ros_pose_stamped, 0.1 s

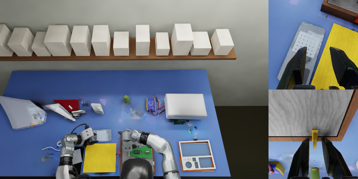R 295 70 38, 25 1 -97, -6 100 0, 19. L 256 253 77, 24 -66 -71, -91 -40 6, 37. Camera 49 15 1095, 46 2 -89, 4 -100 -1
right_pose: {position: {x: 0.2948, y: 0.0701, z: 0.0385}, orientation: {x: -0.028, y: 0.992, z: 0.002, w: 0.127}}
right_gripper: {position: 0.0190}
left_pose: {position: {x: 0.2561, y: 0.2527, z: 0.0766}, orientation: {x: 0.782, y: -0.496, z: 0.299, w: 0.230}}
left_gripper: {position: 0.0369}

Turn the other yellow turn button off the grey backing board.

right_pose: {position: {x: 0.2933, y: 0.0699, z: 0.0373}, orientation: {x: -0.030, y: 0.991, z: -0.003, w: 0.128}}
right_gripper: {position: 0.0073}
left_pose: {position: {x: 0.2654, y: 0.2554, z: 0.0847}, orientation: {x: 0.780, y: -0.497, z: 0.315, w: 0.213}}
left_gripper: {position: 0.0361}
